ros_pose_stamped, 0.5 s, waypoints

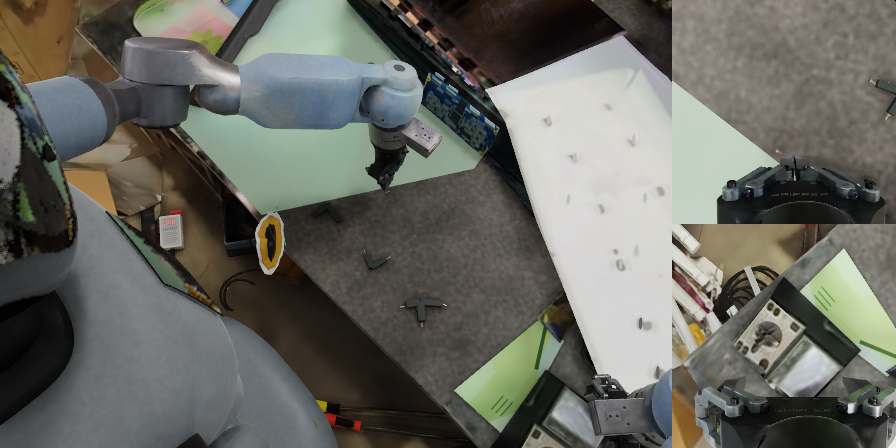R 459 -420 141, 0 0 -100, 62 78 0, 103. L 546 137 46, 0 -5 -100, -98 -18 1, 3. Camera 105 -222 1100, 27 31 -91, 76 -65 0
right_pose: {position: {x: 0.4592, y: -0.4201, z: 0.1410}, orientation: {x: -0.330, y: -0.944, z: -0.002, w: 0.000}}
right_gripper: {position: 0.1027}
left_pose: {position: {x: 0.5461, y: 0.1366, z: 0.0457}, orientation: {x: 0.769, y: -0.638, z: 0.015, w: 0.021}}
left_gripper: {position: 0.0031}

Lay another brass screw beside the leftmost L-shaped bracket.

right_pose: {position: {x: 0.4590, y: -0.4208, z: 0.1399}, orientation: {x: -0.331, y: -0.944, z: -0.001, w: 0.000}}
right_gripper: {position: 0.1034}
left_pose: {position: {x: 0.4464, y: 0.1435, z: 0.0357}, orientation: {x: 0.677, y: -0.736, z: 0.002, w: 0.001}}
left_gripper: {position: 0.0000}
